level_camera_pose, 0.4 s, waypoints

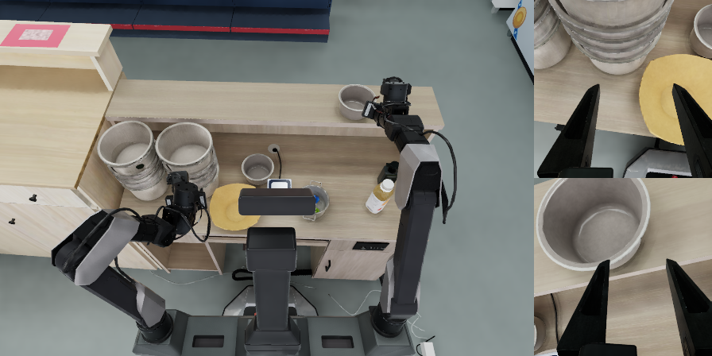R 349 760 730, 5 58 82, 97 18 -18, 41. L -237 856 477, -7 58 81, 99 -2 10, 54. Camera 1130, 0 85 52, 100 0 0
R587690432505558582597518482041 L441714369493558581599498510054

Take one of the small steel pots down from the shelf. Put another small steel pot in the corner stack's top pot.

R591691442511555582593523472040 L451723379491563577599498514040
